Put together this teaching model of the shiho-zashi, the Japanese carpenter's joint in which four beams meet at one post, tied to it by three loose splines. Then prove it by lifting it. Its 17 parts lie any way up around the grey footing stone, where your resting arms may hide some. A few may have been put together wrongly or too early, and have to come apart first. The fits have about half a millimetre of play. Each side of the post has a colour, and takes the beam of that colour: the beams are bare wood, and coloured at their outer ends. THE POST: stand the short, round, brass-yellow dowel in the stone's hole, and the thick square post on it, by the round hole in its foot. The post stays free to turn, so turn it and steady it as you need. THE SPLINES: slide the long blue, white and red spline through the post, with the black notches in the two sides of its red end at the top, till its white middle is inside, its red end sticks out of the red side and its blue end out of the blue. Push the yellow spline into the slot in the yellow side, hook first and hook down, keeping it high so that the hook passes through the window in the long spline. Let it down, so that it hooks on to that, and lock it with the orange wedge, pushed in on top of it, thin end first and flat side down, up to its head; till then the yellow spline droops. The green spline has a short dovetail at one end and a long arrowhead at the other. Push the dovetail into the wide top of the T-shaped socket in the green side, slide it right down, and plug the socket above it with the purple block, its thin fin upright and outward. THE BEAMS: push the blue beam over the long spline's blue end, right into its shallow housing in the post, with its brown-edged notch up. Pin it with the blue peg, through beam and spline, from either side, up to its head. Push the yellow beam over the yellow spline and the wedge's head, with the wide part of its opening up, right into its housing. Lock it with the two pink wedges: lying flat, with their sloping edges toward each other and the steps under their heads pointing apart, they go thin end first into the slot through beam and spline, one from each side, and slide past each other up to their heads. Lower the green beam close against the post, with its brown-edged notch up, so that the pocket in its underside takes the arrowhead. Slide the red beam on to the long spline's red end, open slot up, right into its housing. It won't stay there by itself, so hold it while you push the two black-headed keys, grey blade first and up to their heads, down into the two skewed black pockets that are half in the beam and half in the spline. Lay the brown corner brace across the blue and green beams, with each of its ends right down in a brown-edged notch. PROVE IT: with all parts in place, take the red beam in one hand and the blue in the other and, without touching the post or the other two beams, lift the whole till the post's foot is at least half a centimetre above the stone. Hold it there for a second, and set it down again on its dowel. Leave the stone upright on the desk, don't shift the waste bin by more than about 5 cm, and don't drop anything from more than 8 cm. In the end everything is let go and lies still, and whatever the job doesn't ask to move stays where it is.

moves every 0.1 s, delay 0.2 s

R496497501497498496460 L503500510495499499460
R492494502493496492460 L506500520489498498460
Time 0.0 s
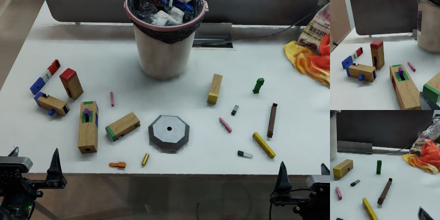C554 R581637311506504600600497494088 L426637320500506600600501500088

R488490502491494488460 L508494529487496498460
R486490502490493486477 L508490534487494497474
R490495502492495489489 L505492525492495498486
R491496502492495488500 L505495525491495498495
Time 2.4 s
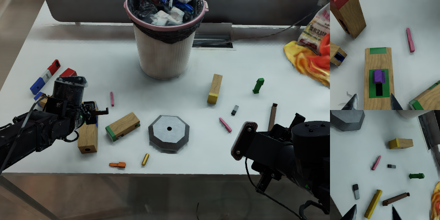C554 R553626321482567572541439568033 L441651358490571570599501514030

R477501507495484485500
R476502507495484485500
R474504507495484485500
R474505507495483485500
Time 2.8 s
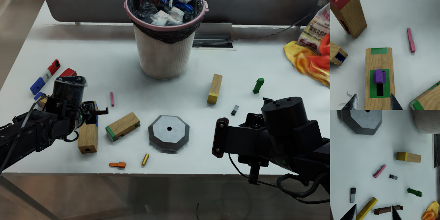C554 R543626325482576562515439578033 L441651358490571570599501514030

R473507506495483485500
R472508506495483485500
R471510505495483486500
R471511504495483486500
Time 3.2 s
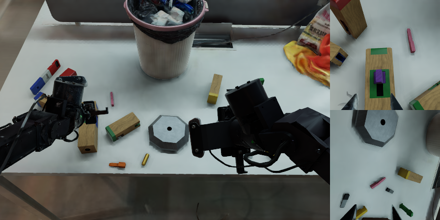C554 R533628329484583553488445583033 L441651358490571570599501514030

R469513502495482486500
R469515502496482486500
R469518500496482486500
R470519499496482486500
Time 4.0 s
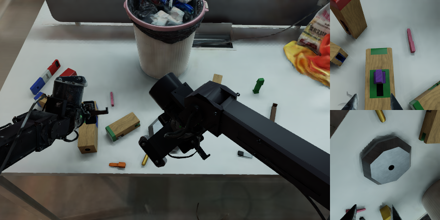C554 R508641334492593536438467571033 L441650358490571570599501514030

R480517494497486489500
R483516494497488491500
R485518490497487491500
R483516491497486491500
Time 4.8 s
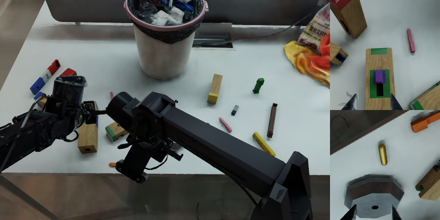C554 R493654331501596528415487550033 L441650358490571570599501514030

R493511491498492493500
R497505494498494495500
R498504495499495496500
R499504495499496496500
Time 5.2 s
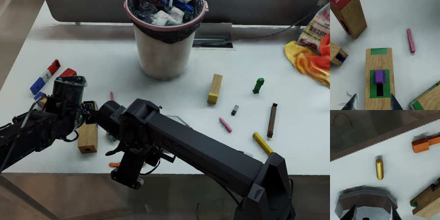C554 R488659329505596526410493542032 L441650358490571570599501514030

R498505493498495496500
R498505493498495496500
R498504494498496496500
R498504494499496496500
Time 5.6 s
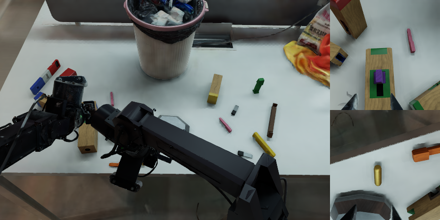C554 R487661328506597525408496538032 L441650358490571570599501514030

R500502494499497497500
R502500496
R503499497
R503499497
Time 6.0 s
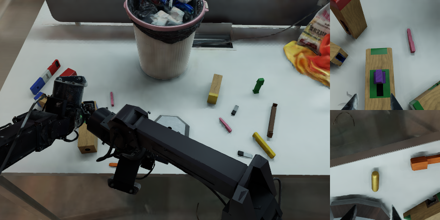C554 R485662327507597525406498535032 L441650358490571570599501514030

R503499497
R503499497
R502499498
R501499498
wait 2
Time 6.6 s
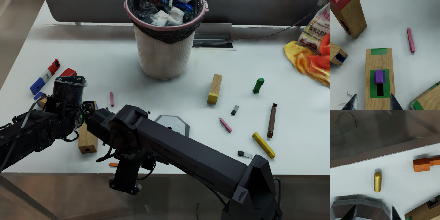C554 R486662326509597524406500534032 L441650358490571570599501514030

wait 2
R500511503 L500510506
R501521506 L499518512
R501519506 L500517511
R499517507 L500515509501501499500
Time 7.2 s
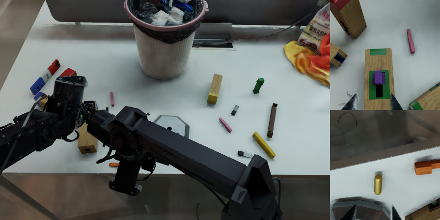C554 R486664326509597524406501534032 L441652359490571570599501514030

R499518505 L501514509
R500519505 L500515509
R500517505 L501513508
R499512504 L501510506
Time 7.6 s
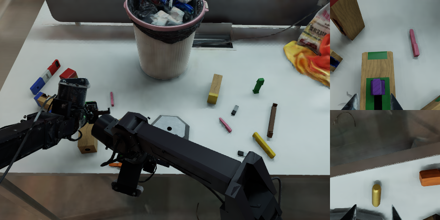C554 R487670328509597524406500534032 L441657363490571570599500514030

R500511503 L501508505
R501511503 L500508505
R501511504 L501508505
R500511503 L501508505
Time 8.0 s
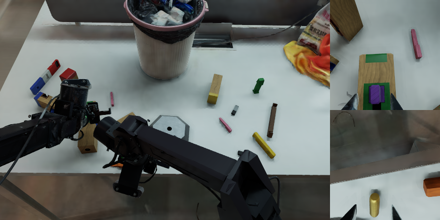C554 R487674329509597524406500534032 L441660365490570570599500514030

R500510502 L501507504
R500507502 L501504503
R500505502 L501502502
R500504501 L501502501
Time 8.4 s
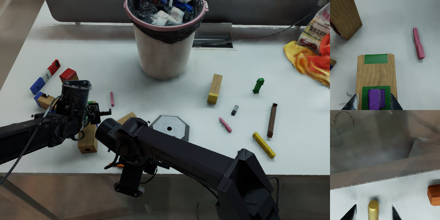C554 R487677329509597525406500534032 L440663366490571570599500514030

R500503501 L501502501
R500503501500500500468 L501502501501501500470
R501503500500500500468 L501502500500500500470
R501502500500500500482 L500502500500500500484
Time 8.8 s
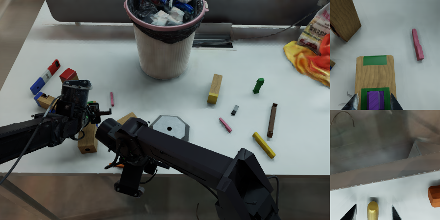C554 R487677330509597525406500534026 L441663366490570570599500514023

R500502500500500500489 L500501499500500500493
R500502500500500500489 L500501499500500500493
R500501500500500500489 L500501499500500500493
hold
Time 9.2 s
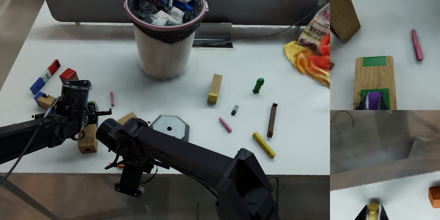C554 R487677330509596525406500534011 L441663367490570571599500513008

hold
hold
hold
hold
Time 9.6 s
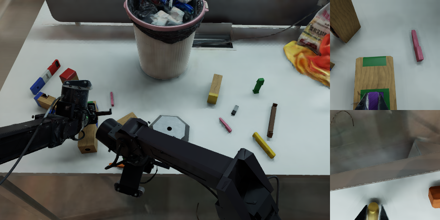C554 R487677330508596525406499534011 L441663367491570571599500514008

hold
R501487500500502502490 L500497499
R502473501500503503490 L500493500
R504471504499508509490 L500489500
R504472507499512514490 L500485501
R503479508499515517490 L500483502
R502483508499516517490 L500483502
R500483508499515519490 L500487502
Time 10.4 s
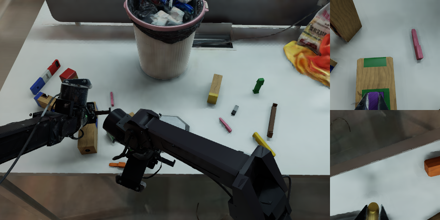C554 R489671331501597522410491543011 L441661366490571570599500513008

R500482509499515519490 L500491503
R499482509499516519490 L500494503
R498482509500516519490 L500493503
R498482509500515519490 L501493503
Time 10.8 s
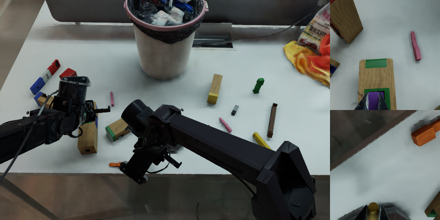C554 R492669333486597522423476559011 L440659366490571570599500513009

R499481510499515519490 L501493503
R498481510499515519490 L500494503
R498482510499516519490 L500496502
R498483510499515520490 L500498501
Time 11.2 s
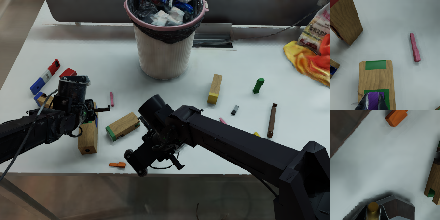C554 R494666336472593524442463573011 L441658366490571570599500513009

R498483511500515520490
R497482512500515520490
R496482512500515520490
R497482513500515520490
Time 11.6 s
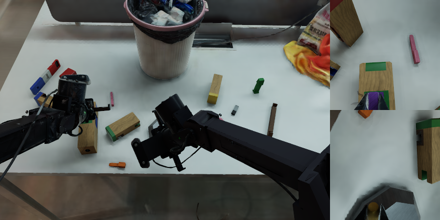C554 R496665338459586530465455582011 L441657366490570570599500513009

R497483513500515520490
R497483513500515520490
R497482513500515520490
R497482513500515520490
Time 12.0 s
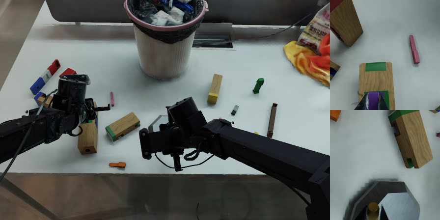C554 R498664341449578537491452587011 L441657366490570571599500513009

R497482513500515521490
R498483513500515521490
R499483514500515521490
R499482514500515520490
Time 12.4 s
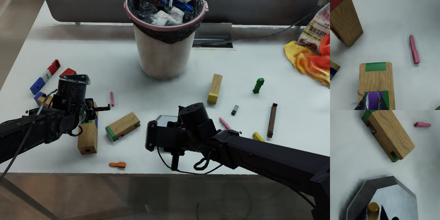C554 R499663344443568547517454587011 L441657366490570571599500513009

R499482514501515520490
R499483514501516520490
R501484515501516520490
R502485515500516520490
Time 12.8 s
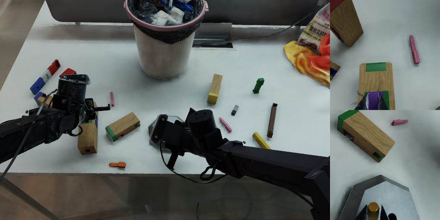C554 R501663347440556557542462582011 L441657366490570571599500514009

R503486514500516520490
R503486514501516520490
R503486514501516520490
R502485513501516520490
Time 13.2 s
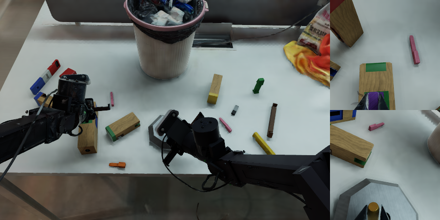C554 R503662351442545568564474572011 L441657366490570571599500514009

R502485512501516520490
R502486510501514519490
R503486510501513517490
R501488508501508512490
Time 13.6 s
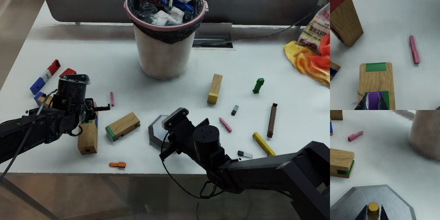C554 R505662354448535578580489559011 L441657366490570571599500514009

R499492505502505508490
R497496504502502505490
R497497503502502504490
R497495504503502504490
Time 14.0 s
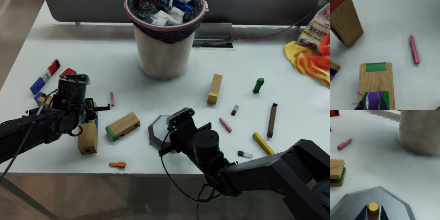C554 R506663355452530582586498551011 L441657366490570571599500514009

R497492504503501504490
R497491503503501503490
R498491502502501503490
R498491502502501503490
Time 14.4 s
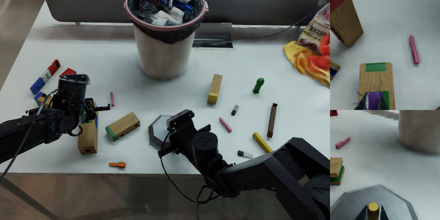C554 R506664356452529583586499550011 L441657366490570571599500514009

R497491502502500503490
R497491503502500503490
R497491502502500502490
R498493502
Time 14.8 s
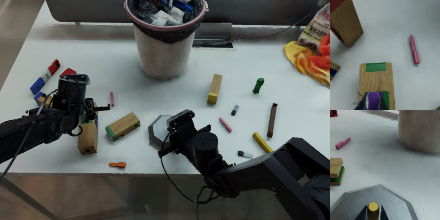C554 R506664356452529583587499550011 L441657366490570571599500514009

R499495501
R499496501
R500497501
R500498501
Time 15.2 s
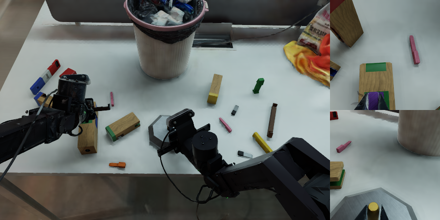C554 R505663356452528583587500550011 L441657366490570571599500514009

hold
hold
hold
hold
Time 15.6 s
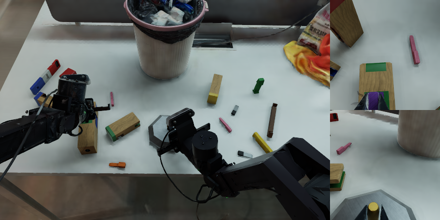C554 R505662356452527583587500550011 L441657366490570571599500514009

L499489497500501500492
L497478494500502500492
L492487482499506500492
L488506470498510500492
L488518467496512501492
L490517470498513501492
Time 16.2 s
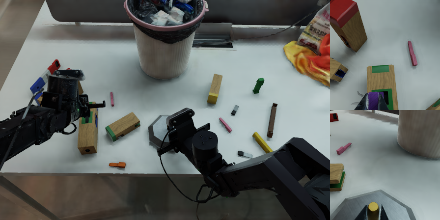C554 R505662356452527583587500550011 L438651363493569572599499510009

L490514471500513500492
L490515472500512500492
L491515472500512500492
L491515471500513500492
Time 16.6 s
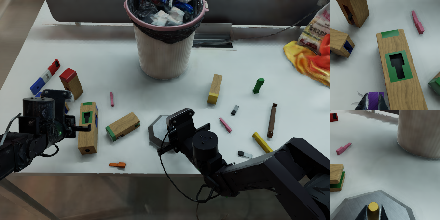C554 R505662356452527583587500550011 L432657351502570571600500497009

L492515472499513500492
L497510484499509500492
L499509487500508500492
L499510485499507499492
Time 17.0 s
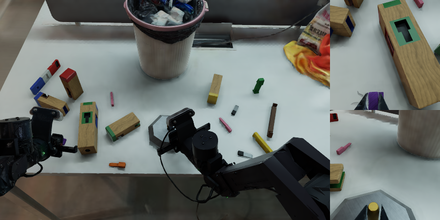C554 R505662356452527583587500550011 L426661341509570570599501486009

L498511483499507499492
L500509486499507499492
L501508488499506499492
L502509492499504499492
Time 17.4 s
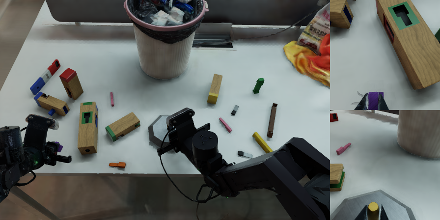C554 R505662356452527583587500550011 L424663336513570570598502480009

L504511494498503498492
L504511496499503498492
L503511498499503498492
L503511498
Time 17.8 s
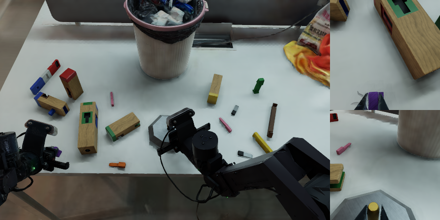C554 R505662356452527583587500550011 L424666334515570569597502477009

L504508498
L504505498
L504503498
L504503498
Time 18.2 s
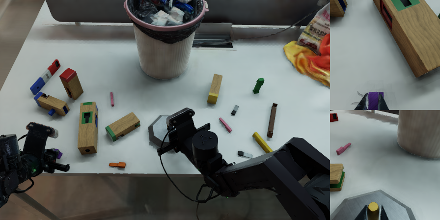C554 R505662356452527583587500550011 L423668334516570569597501476009

L504504498
L504504498
L503503498
L502501499
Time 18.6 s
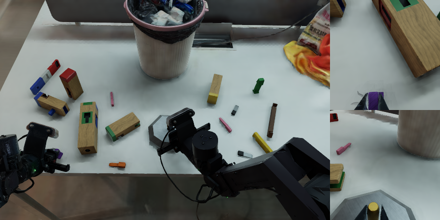C554 R505662356452527583587500550011 L424668334517570569597501475009

hold
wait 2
L500503500
L500506500
L500506501
